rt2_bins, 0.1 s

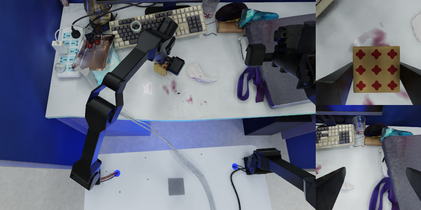R 345 -305 277, 76 2 -65, 1 -100 -2, 86. L 430 10 74, 25 -18 -95, -58 -81 0, 55. Camera -6 58 835, 31 -2 -95, -6 -100 0

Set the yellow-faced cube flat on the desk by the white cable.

0 128 128 128 128 128 128 0 128 128 125 128 128 128 108
